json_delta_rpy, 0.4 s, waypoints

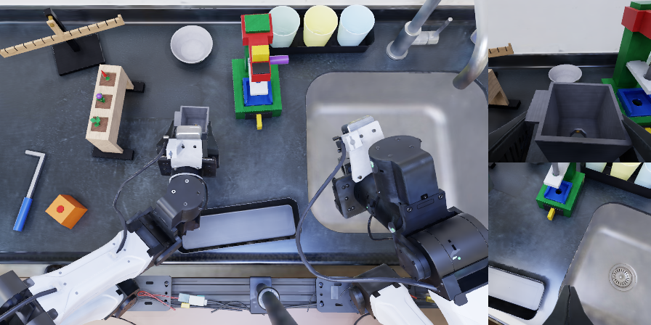R 216 -160 255, 56 23 -80, 38 -92 0, 0. L 309 101 160, 98 -1 -21, -2 -100 -3, 65. Camera 60 0 885, 24 0 -97, 1 -100 0

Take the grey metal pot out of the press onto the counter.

{"right": {"position": {"x": 0.1, "y": 0.0, "z": 0.0}}, "left": {"position": {"x": -28.2, "y": 124.0, "z": 91.2}, "rotation": {"roll": -1.1, "pitch": -1.3, "yaw": -10.9}, "grip": 0.25}}
